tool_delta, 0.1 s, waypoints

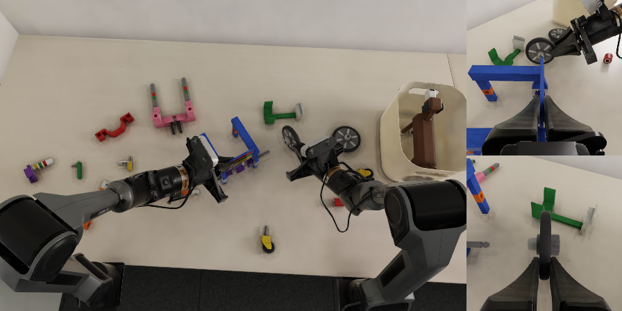R 178 822 349, -43 52 74, 87 1 49, 10. L -6 753 282, 75 50 43, 50 1 -87, 4. Camera 878, 0 93 37, 100 0 0

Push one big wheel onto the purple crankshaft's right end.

R495485506499503500490 L501500500500500500496
